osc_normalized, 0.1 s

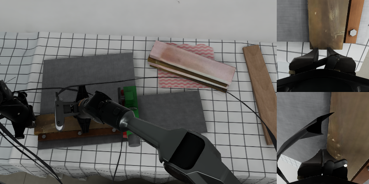R 303 237 49, 27 48 -83, -91 -16 -39, 0. L 250 377 45, 1 -7 -100, -98 -20 1, 16. Camera -12 -8 876, 43 6 -90, 8 -100 -2

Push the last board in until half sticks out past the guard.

[0.010, -0.064, 0.000, -0.059, 0.003, -0.020, 1.00, 0.013, -0.070, -0.002, 0.000, 0.000, 0.000, 0.68]
